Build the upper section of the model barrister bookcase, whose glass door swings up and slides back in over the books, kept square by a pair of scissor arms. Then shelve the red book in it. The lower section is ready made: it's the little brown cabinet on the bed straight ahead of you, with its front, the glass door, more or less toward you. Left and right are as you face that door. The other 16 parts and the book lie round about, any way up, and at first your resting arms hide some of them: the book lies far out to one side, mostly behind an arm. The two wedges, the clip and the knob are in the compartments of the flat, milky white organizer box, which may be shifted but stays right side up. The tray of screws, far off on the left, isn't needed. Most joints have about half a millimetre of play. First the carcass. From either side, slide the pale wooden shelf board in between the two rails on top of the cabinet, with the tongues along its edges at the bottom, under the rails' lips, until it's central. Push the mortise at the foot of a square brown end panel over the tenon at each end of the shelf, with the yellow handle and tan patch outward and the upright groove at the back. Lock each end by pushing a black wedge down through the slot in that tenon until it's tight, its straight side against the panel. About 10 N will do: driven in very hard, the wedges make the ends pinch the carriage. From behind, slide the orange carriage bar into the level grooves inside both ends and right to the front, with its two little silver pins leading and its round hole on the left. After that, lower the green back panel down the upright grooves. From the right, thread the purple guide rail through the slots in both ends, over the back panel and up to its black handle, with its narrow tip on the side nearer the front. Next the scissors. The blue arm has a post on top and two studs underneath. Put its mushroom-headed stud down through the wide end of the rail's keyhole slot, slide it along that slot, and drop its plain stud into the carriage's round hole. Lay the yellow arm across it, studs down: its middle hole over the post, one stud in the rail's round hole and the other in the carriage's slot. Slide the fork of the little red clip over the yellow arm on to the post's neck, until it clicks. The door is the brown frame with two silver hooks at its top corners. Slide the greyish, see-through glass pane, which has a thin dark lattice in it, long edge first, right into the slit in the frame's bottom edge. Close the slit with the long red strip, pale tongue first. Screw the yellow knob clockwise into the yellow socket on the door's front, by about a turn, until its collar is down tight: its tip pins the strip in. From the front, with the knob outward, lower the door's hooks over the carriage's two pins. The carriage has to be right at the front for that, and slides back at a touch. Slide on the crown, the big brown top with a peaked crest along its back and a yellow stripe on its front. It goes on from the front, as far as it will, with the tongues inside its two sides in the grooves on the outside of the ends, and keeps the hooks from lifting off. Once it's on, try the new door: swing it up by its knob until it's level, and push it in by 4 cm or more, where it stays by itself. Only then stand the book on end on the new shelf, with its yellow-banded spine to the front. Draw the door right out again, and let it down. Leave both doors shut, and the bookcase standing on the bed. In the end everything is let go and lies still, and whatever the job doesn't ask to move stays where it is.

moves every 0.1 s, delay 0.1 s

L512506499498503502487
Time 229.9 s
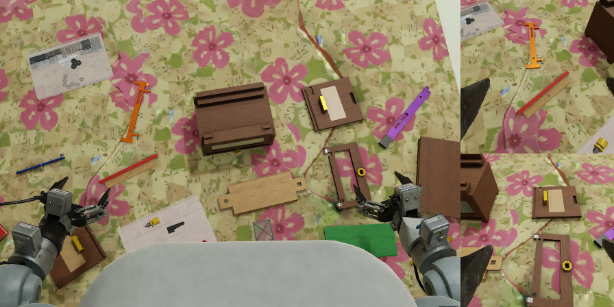C576 R585748299480556580596497527102e616653169 L426748293525560576596497472102e410661157

L523512498497507504487
L533513500496510505490
L535514500496510505500
L537512501497510505500
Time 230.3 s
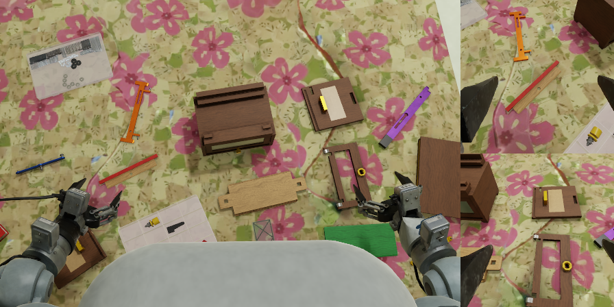C576 R585748299480556580596497527102e616653169 L434753292528566570593501462089e407662160

L524507500498506503500
L524507501498506502500
L529512500497509504500
L535513500496510504500
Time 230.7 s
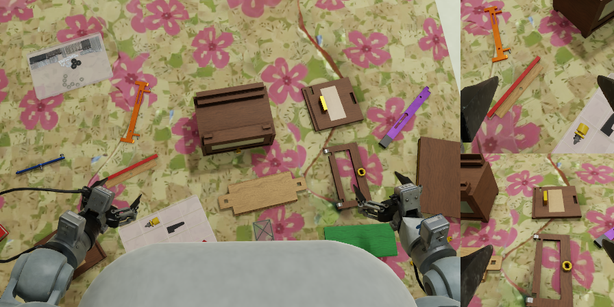C576 R585748299480556580596497527102e616653169 L445758291531571563588504452089e404666165

L524508501498507503500
L525507502498507503500
L530512500497509504500
L536512501497511503500
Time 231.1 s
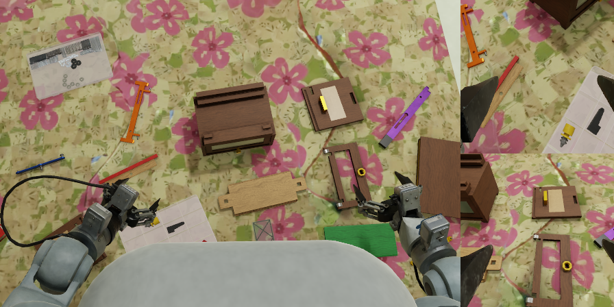C576 R585748299480556580596497527102e616653169 L455763291534576556582506442089e402670171

L525509500498508502500
L524509501498508502500
L529514499497510503500
L535514500497511504500
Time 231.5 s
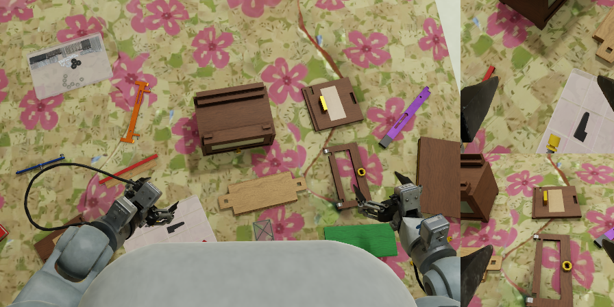C576 R585748299480556580596497527102e616653169 L466767290538579548573506432089e401676179

L524510500498507502500
L525509501498508501500
L529514499497510503500
L535514501497511503500
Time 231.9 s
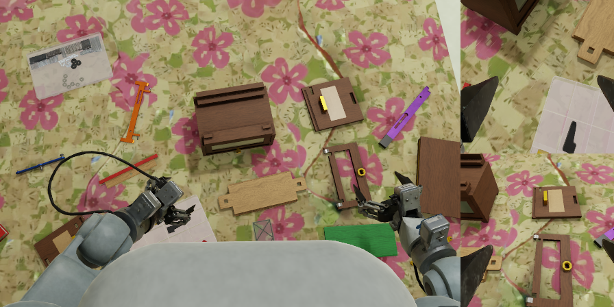C576 R585748299480556580596497527102e616653169 L476772290540583540564506423089e401682188

L525510500498508501500
L523510501498508501500
L528515500498510502500
L535516501498511501500
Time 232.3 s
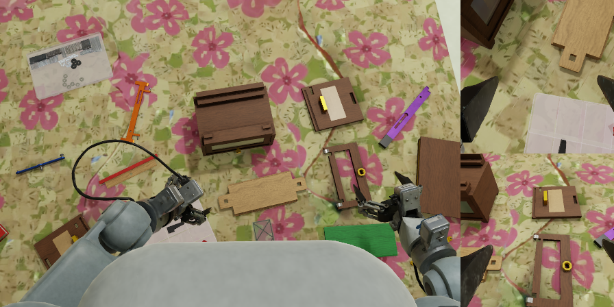C576 R585748299480556580596497527102e616653169 L486777290543585531553505415089e403688197

L523511500498508501500
L522512501498508501500
L527516501498510501500
L532517501497511501500
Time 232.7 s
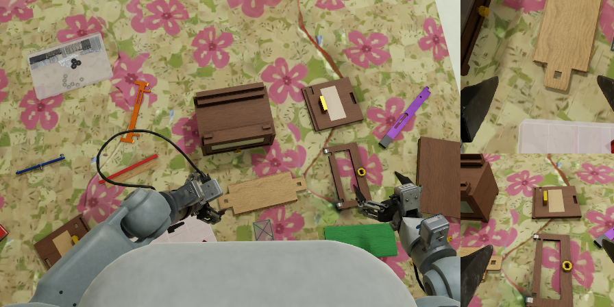C576 R585748299480556580596497527102e616653169 L497782290545586523541503409089e406693207

L522512501498508501500
L517511502499506501500e515509513
L515513500499506501500e516509510
L516511501498506500500
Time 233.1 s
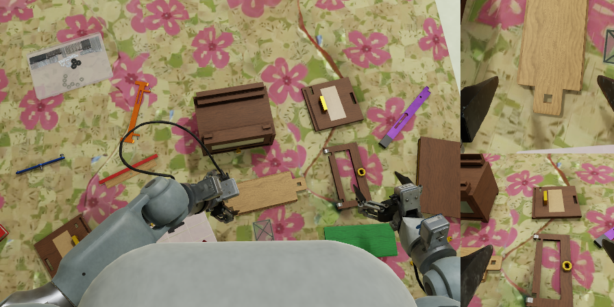C576 R585748299480556580596497527102e616653169 L505787290546587515530501405089e412697216

L510510502499505500500
L508508503500504500500
L507507500499503500500
L507505500499503500500e511505502
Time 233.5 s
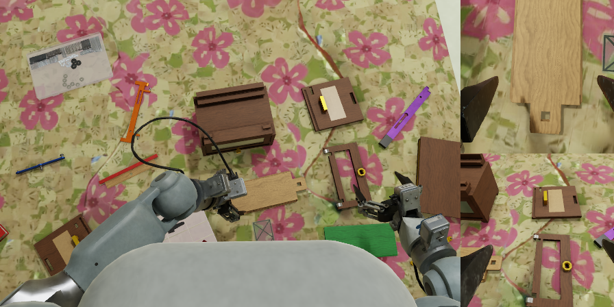C576 R585748299480556580596497527102e616653169 L509791291547587511524499403089e415699220

L506504501e511505500
L506504501500501500500
L505505500499502501500
L505503500
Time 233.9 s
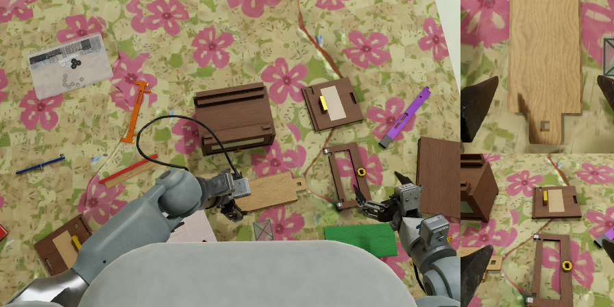C576 R585748299480556580596497527102e616653169 L511793291547588509521498402089e418700221

L503501502
hold
hold
hold
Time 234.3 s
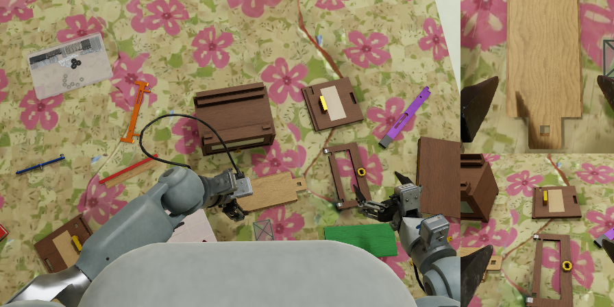C576 R585748299480556580596497527102e616653169 L512793291547588508520498402089e420701222

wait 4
L504508501
L507514502
L506513502
L504511502
L504509502
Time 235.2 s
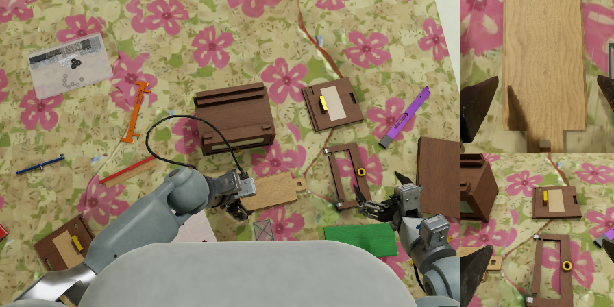C576 R585748299480556580596497527102e616653169 L515797292547588507520498402089e422702224

L504508501
L503507502
L502506502
L502506502
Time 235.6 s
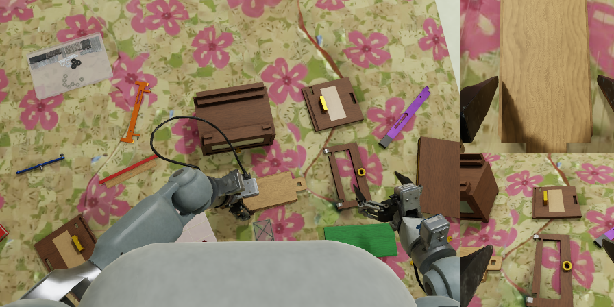C576 R585748299480556580596497527102e616653169 L516800292547588507520498402089e425703225

L503506502e507502498
L503505501e506502497
L501502500
L498502499
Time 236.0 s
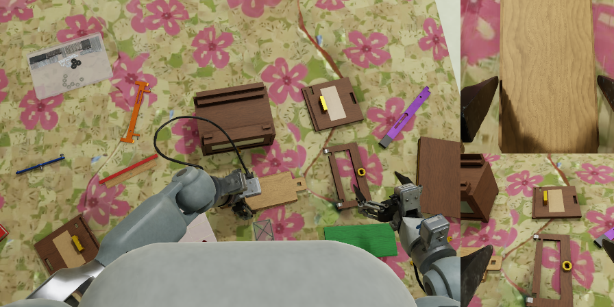C576 R585748299480556580596497527102e616653169 L518802293547588508520498402089e427704225

hold
hold
hold
L499501500501500500460
L499501500501500500460
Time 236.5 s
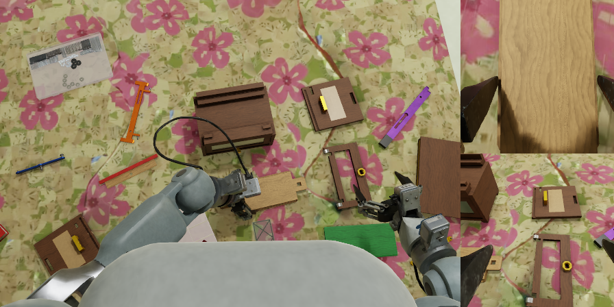C576 R585748299480556580596497527102e616653169 L518802293547588508520498402084e427704225

L499501499500500500460
L499501499500500500460
L498501499500500500460
L498491499
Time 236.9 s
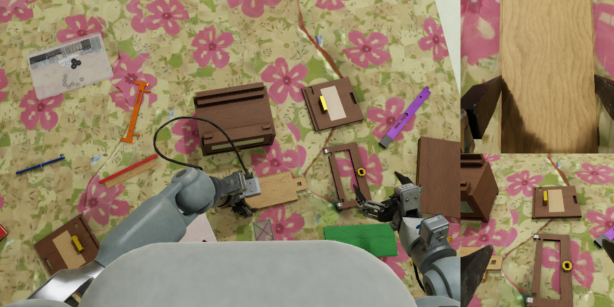C576 R585748299480556580596497527102e616653169 L518802293548588508520499402080e427703224

L498480499
L498467499
L497460499501502499490
L486456499
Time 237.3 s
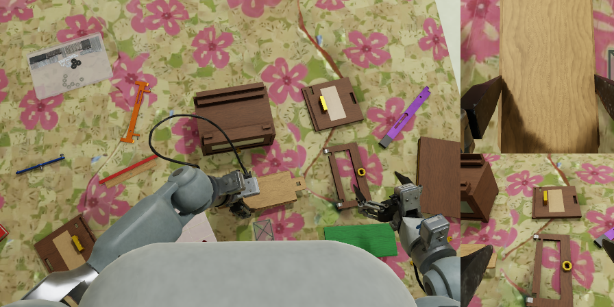C576 R585748299480556580596497527102e616653169 L516794292547588507520498402080e423702223

L477452500501503499490
L469453504e471487492
L466455507501502500490e474487492
L462460511501502500490
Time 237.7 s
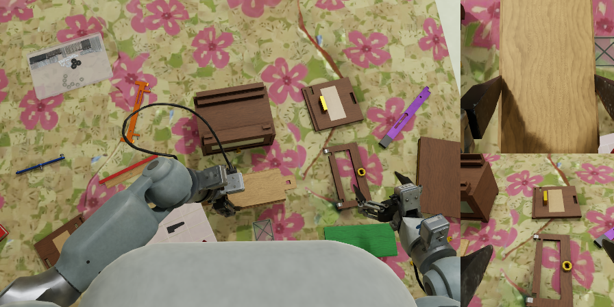C576 R585748299480556580596497527102e616653169 L505777291547588505516497401080e411697221

L459463515501502500490
L463471518501502500490
L469478520
L471482517501502499490e489492500
